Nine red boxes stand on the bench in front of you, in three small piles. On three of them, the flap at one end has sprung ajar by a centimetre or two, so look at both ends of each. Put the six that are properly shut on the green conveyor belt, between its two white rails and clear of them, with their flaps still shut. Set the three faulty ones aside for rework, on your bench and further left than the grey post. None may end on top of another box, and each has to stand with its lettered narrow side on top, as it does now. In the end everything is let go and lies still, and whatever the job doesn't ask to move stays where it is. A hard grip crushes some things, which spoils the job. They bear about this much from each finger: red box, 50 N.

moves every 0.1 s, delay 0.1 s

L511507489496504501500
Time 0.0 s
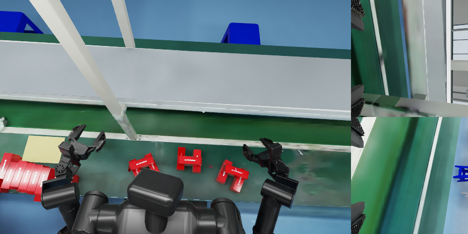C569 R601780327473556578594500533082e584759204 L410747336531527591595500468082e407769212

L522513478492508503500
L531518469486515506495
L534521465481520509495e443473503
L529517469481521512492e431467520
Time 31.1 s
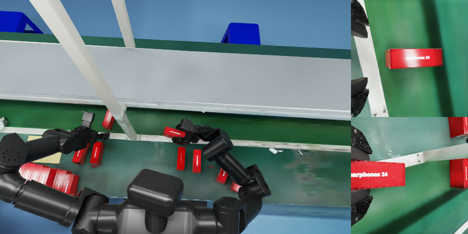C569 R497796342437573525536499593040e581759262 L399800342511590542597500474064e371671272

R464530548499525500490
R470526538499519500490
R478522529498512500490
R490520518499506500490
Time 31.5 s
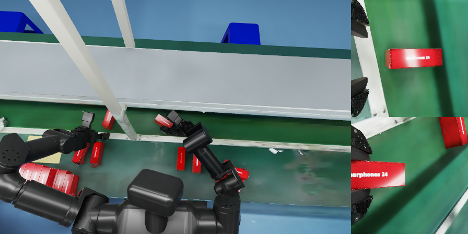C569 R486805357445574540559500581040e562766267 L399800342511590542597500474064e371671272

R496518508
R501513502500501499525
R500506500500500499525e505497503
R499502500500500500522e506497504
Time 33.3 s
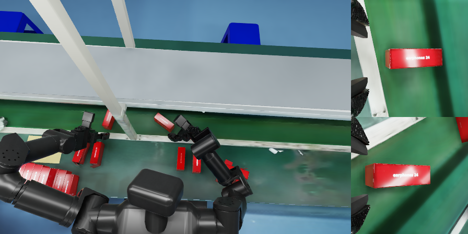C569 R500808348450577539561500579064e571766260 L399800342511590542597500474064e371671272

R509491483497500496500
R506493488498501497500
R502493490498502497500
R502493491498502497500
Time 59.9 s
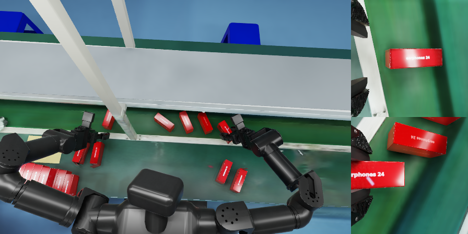C569 R575805347477587544590501544040e616711251 L399800342511590542597500474064e371671272

R501512533501505499490e486523522
R501515516
R501515506
R502510501500500500525
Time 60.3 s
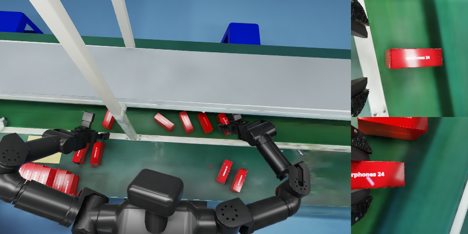C569 R576810359482586547593499537040e612719260 L399800342511590542597500474064e371671272

R500506499499500500525
R500502500500500500522
R500501500500500500510
hold
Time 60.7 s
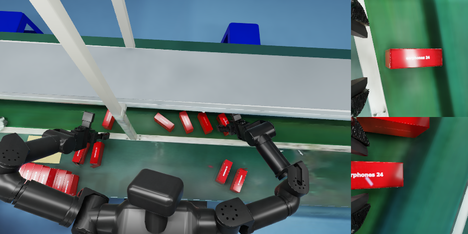C569 R576811359481586547593500537063e611719260 L399800342511590542597500474064e371671272

hold
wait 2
R507494484
R514486468
R519479453499503499500
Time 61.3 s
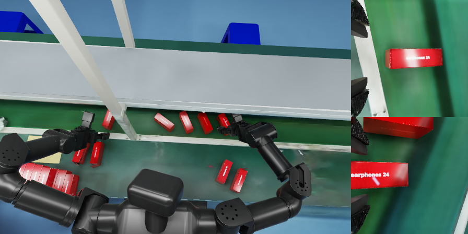C569 R578810355481587547593500537064e613717256 L399800342511590542597500474064e371671272

R517473445498506499500
R508474440494514499500
R498477440491522498500
R488480442489525498500
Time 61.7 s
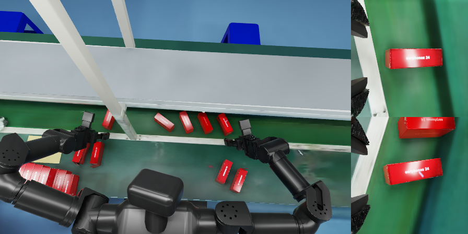C569 R583799328493591541599501515064e619704238 L399800342511590542597500474064e371671272

R484482445489527498500
R481484443489527500500
R478485438489526502500
R477485436490522502500
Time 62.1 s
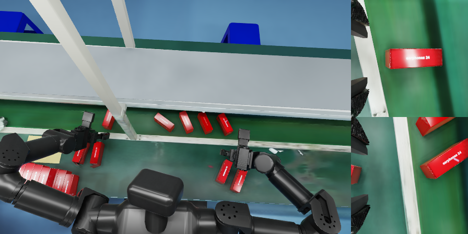C569 R577793308506596528598500478064e619697230 L399800342511590542597500474064e371671272

R475485435492517503500e495465475
R479488447495511502500e493466478
R483490458497506501500
R490495477
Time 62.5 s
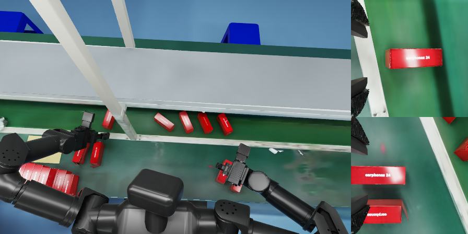C569 R568787284508598516589500455064e617686221 L399800342511590542597500474064e371671272

R495499492
hold
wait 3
R503511510503500498500
R507523520506500497500
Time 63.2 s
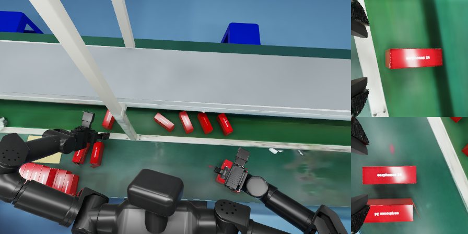C569 R567787283508598517589500455064e616685219 L399800342511590542597500474064e371671272

R507531514509500496500
R507533508513500494500
R501530496512501494500
R498527489511501495500
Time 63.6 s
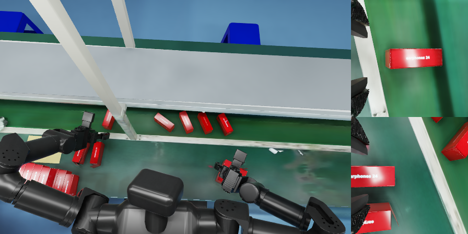C569 R571798292518592535590500456064e618693225 L399800342511590542597500474064e371671272

R498525489507500497500
R501527490503501498500
R504522497
R503520497
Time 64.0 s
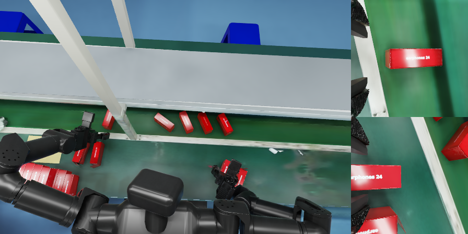C569 R570807290522587545589501455064e619703229 L399800342511590542597500474064e371671272

R503509500500500499462
R501502500500500499462
R501499501500500500469
R500498501500500500486
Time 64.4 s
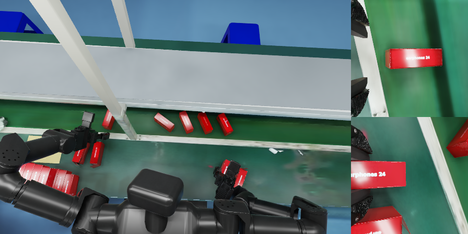C569 R571810289523587544589500455040e619706230 L399800342511590542597500474064e371671272

R501492502501500500488
R501487503501500500487
R500482505501499500487
R499480506
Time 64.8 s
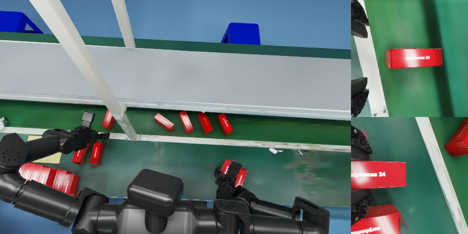C569 R571806289523587544589499455039e619703229 L399800342511590542597500474064e371671272

R499486505
R499494503
R499498502
R499499502
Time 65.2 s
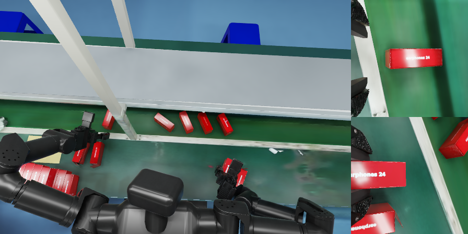C569 R571803290523586545589500455039e619700228 L399800342511590542597500474064e371671272

R499499502
R500499502
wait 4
R508500514500498500490
R516501528500496500490
R529499547501492499490
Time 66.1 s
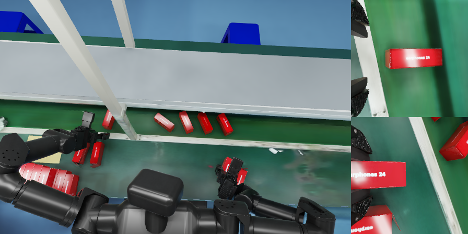C569 R572804293520587544591500458040e619698228 L399800342511590542597500474064e371671272

R534500556501489499490
R540498563503487498490
R538499561502484499490
R537500560501480499490
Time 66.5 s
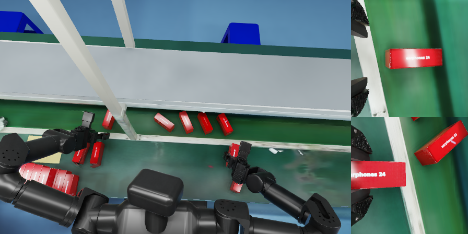C569 R584805313511587548597501476040e619697229 L399800342511590542597500474064e371671272

R537500561501477498490
R535500559501475498490
R531500557501475499490
R525500554501478500490
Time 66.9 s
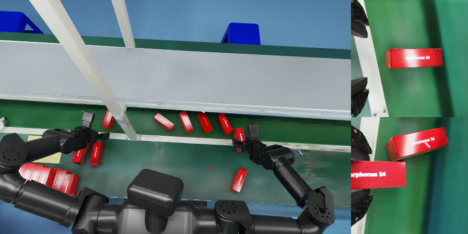C569 R596806336493587549599500514040e619705238 L399800342511590542597500474064e371671272

R520500553501481500490
R514503542500489500490
R509507532500497500490e488526524
R505512517e492520513
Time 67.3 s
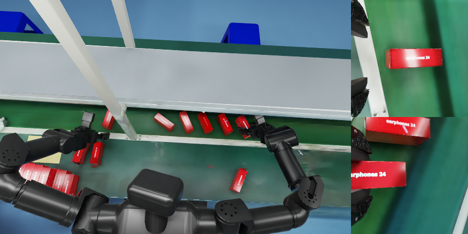C569 R604807356482587546592499538040e615716251 L399800342511590542597500474064e371671272

R501515506
R502511500500500500525
R500506499500500500525
R501504498500500500521
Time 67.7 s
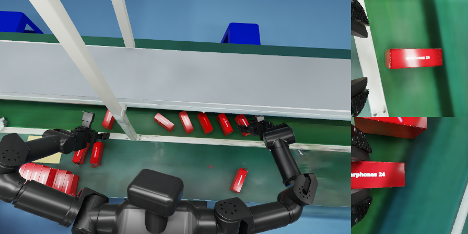C569 R604811358481586547593500538048e614720254 L399800342511590542597500474064e371671272

R501504498499500500510
R501503498
R501502499
hold
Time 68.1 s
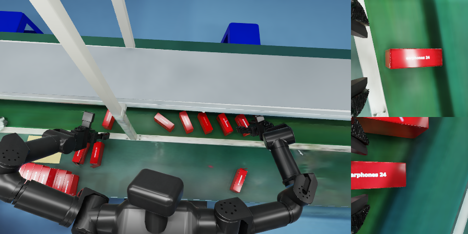C569 R604811357481587546593500538064e614720253 L399800342511590542597500474064e371671272

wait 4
R507494485
R513487471
R519480455499503499500
R517476446499505499500
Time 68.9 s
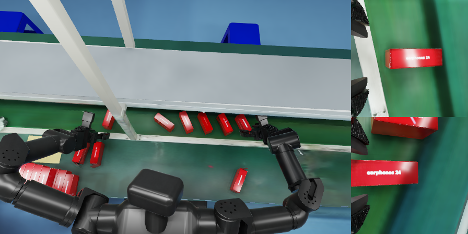C569 R608808349481587546593501536064e616713247 L399800342511590542597500474064e371671272

R509478440495513497500
R497482436490521497500
R483485437488523498500
R480485441489524498500
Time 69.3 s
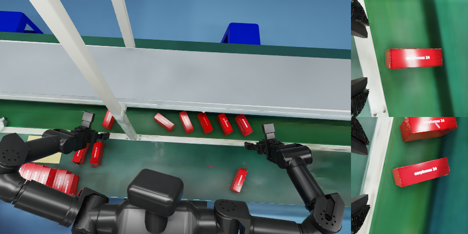C569 R610799325495591541599500512064e619695231 L399800342511590542597500474064e371671272

R475486441489524500500e493463480
R474487440490524501500e490461480
R473489438491520501500
R471490436491517502500
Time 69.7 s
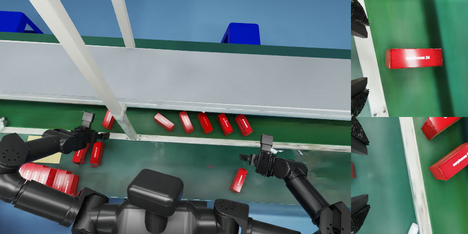C569 R601792301507596527597500475064e615680222 L399800342511590542597500474064e371671272

R471489437493513502500
R471488440496510502500
R475491450497507502500
R479494461497504501500e480476482
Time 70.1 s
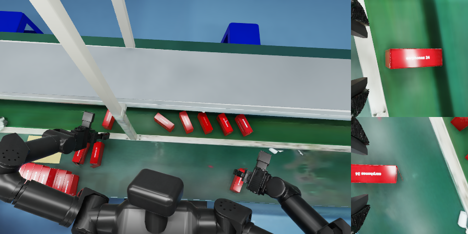C569 R590788278509598518590500457064e607667211 L399800342511590542597500474064e371671272

R488497480e488485493
R494499492
R499500498
hold
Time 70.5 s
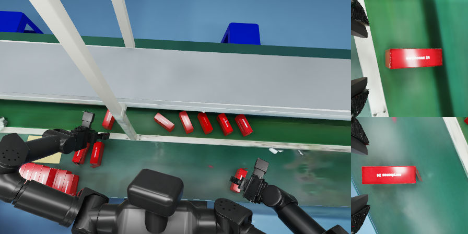C569 R585787271508598516589500455064e604663207 L399800342511590542597500474064e371671272

hold
R504513506504500499500
R509526514507500497500
R505537510510501496500
R505541508514501494500
R498539499510502496500
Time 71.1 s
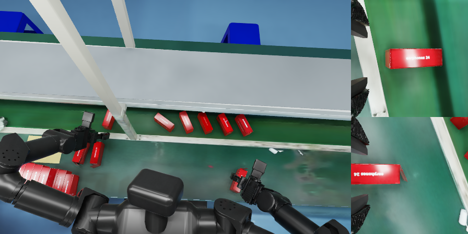C569 R590799279517593534590500457064e610672212 L399800342511590542597500474064e371671272

R498535494506502498500
R502526496
R503521494
R503509499499501499462
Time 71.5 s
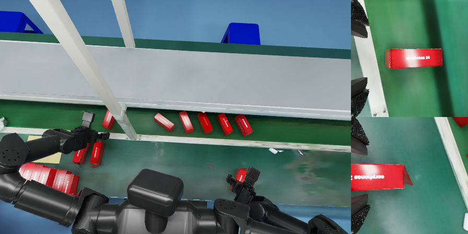C569 R589809278519590539590501455064e615682216 L399800342511590542597500474064e371671272

R502502499499501500462
R501499500500500500469
R501497501500500500486
R501492502500500500487
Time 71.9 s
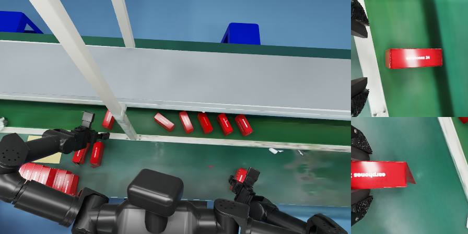C569 R589810277519591538589500455040e616683217 L399800342511590542597500474064e371671272

R501487504501500500487
R500483505501499500487
R500481504
R500487505
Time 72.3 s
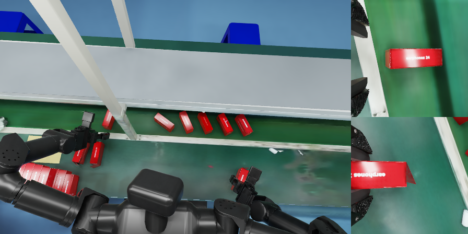C569 R590805277519591537589500455040e614679215 L399800342511590542597500474064e371671272

R499495504
R499499501
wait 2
R487502513500496500490
R474504524500491500490
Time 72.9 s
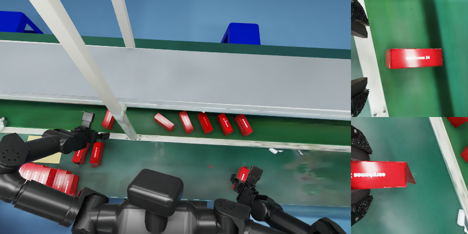C569 R588804279518591537590499457040e614680216 L399800342511590542597500474064e371671272

R459505536501482500490
R452505539501477500490
R448502537502472500490
R449500531502470500490
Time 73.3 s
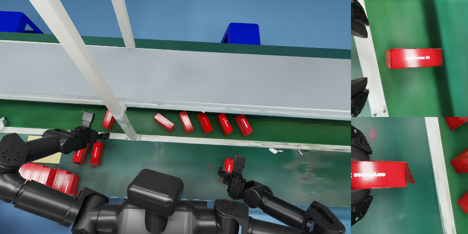C569 R571806291507591541598500483040e618692224 L399800342511590542597500474064e371671272

R452499524501470500490
R454497520501470500490
R456496516502470500490
R457496513502470500490
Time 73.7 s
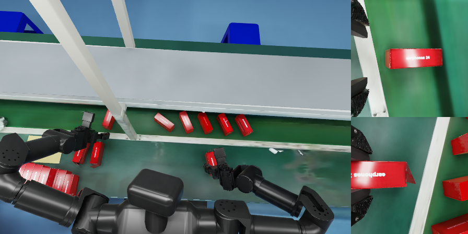C569 R551806300488591540596501527040e619705235 L399800342511590542597500474064e371671272

R458497510501471500490
R458497511501471500490
R458497510502470500490
R458496509502470500490e479534536
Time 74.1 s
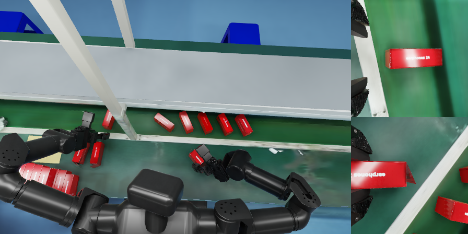C569 R533806303471591531575501566040e615717249 L399800342511590542597500474064e371671272

R455496506501471500490e474535539
R452497505500471500490
R449497503500471500490
R447498503501472500490
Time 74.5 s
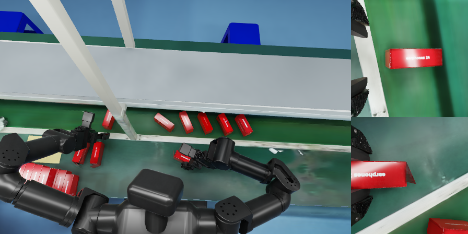C569 R510805305460590514534500594039e603730267 L399800342511590542597500474064e371671272

R454503501500480500490
R464508500500488499490
R481514500500495499490
R492516500
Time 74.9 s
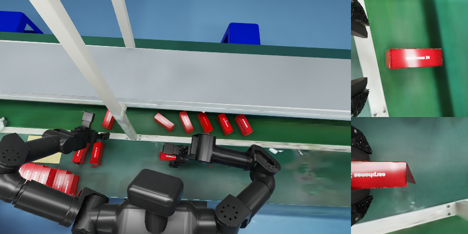C569 R496806306457590506514500599040e593733280 L399800342511590542597500474064e371671272

R499512500499500499525
R500505498499500500525
R500502500500500500522e501494502
R501501500500500500510e501494503
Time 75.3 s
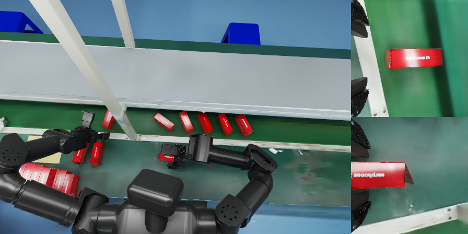C569 R494810306457590506514500599058e591734281 L399800342511590542597500474064e371671272

hold
R501501501
hold
hold
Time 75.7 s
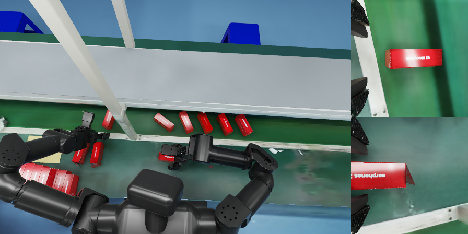C569 R495810306458590506514500599064e592733281 L399800342511590542597500474064e371671272

hold
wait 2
R506487499 L512497488500503500500
R512473499 L523494477500507500500
R521464502501501500500 L537491467500513499500
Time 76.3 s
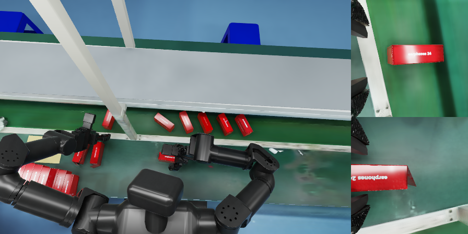C569 R497805305458591505514501599064e595730279 L403799337513590541595500469064e371669270

R528463501501502500500 L545489463500518500500
R542476502502510500500 L550489463500523500500
R553488502502516500500 L550490466500527500500e501494495
R559496499500520500500 L547492472500529500500e501498500
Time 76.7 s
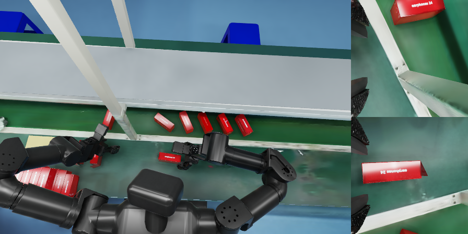C569 R514796305459591511527500596064e606721268 L422795322525590535581500441064e373665269

R559495499500523500500 L546492480500530499500
R558496499500520500500 L543494485500530500500
R558496499501515500500 L542496485500530501500
R546497497500509500500 L545496487500530501500
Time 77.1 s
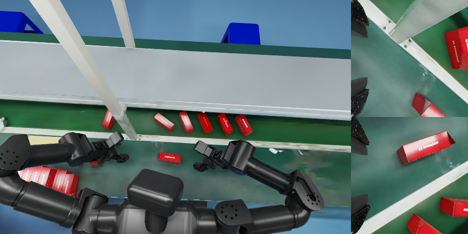C569 R535794305463590522551500586064e617710248 L437792315537590523553500415064e376663272

R534499496499506500500 L548496488500530500500e519502528
R516500497 L555496492500529500500e525504534
R505501498 L560495494500528500500
L564495496500525500500
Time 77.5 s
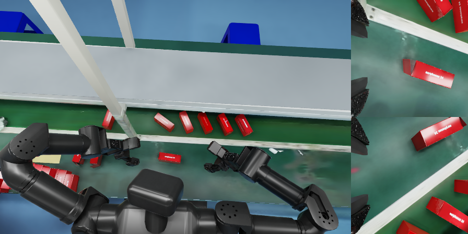C569 R547793304465590525558500582064e619701236 L461790310543590504509500400064e388663286

L565496498500521500500
L553497498500514500500e536505527
L541497499500509500500e525507518
L521499499500504500500
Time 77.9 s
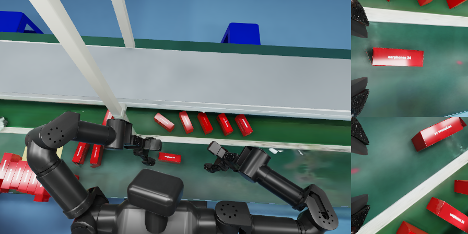C569 R547793304465590524558500582064e619701236 L480789309542591495488500401064e403663296

L508500499
hold
hold
hold
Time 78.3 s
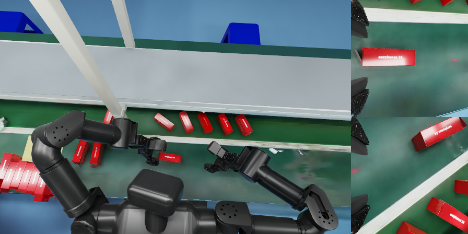C569 R547793304465590524558501582064e619701236 L484789309542591495486501401064e407664299

L512509499
L523517498
L528529497
L529538496
L520538495e512541520
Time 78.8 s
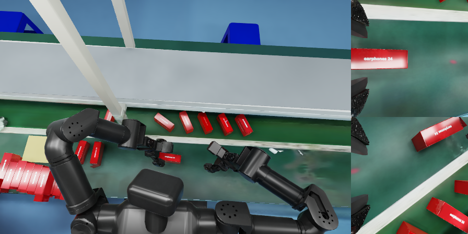C569 R547793304465590524558501582064e619701236 L492797308542591495486501401064e414670304

L511532496e501539514
L505523499
L504517499
L502508500500500499462
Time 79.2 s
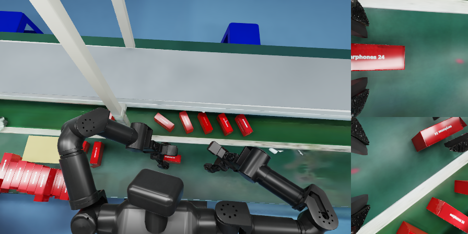C569 R547793304465590524558501582064e619701236 L496809307542591494486500401064e417683310

L500502500500500500462e492509500
L499499501500500500468e490507499
L502497500500500499485
L501492500500500499487
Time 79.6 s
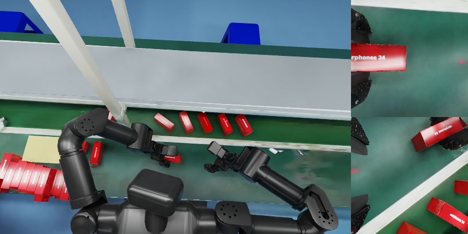C569 R547793304465590524558501582064e619701236 L497810307542591494486500401040e416685310

L500488500500500500487
L501483501500500500487
L501480501e490491495
L501486502e491496496
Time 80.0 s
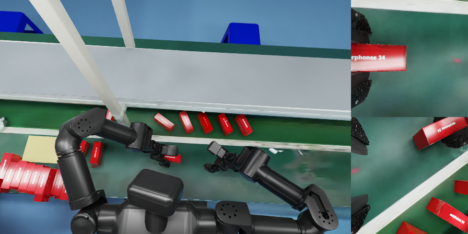C569 R547793304465590524558501582064e619701236 L496804307542591494486500401040e414683309

L502494501
hold
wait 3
L483500499500496500490
L467500497500492500490
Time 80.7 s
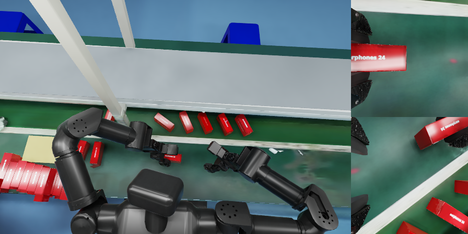C569 R547793304465590524558501582064e619701236 L495803307542590495488500401040e408682307

L448502496500485500490
L439502495500481500490
L436503494499476500490
L437502495500472500490e435515449
